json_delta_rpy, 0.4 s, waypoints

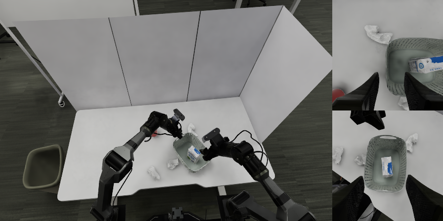R 225 -178 275, 46 34 -82, 59 -81 -1, 61. L 364 -62 182, 12 -44 -89, -86 -49 12, 36. Camera -107 19 1074, 57 -2 -82, -7 -100 -2

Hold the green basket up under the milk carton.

{"done": true}
